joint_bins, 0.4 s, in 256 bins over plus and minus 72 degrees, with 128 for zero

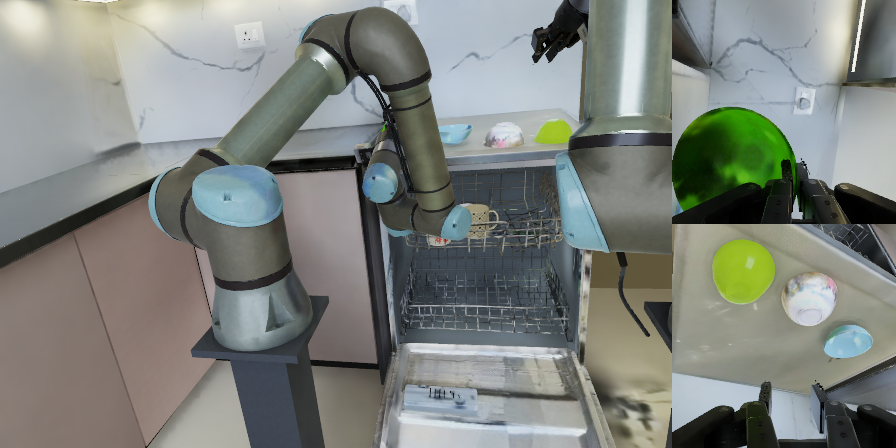R joints 79 -72 98 -160 -61 -27, 752 -180 -405, 68 37 -63, -48 88 0, 35. L joints 58 -30 103 -274 -62 95, 703 181 -522, 95 -2 32, -31 11 94, 6. Camera -564 -4 -329, 90 28 -34, 25 -96 -12

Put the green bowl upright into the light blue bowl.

128 128 128 128 128 128 101 132 103 140 181 116 65 0
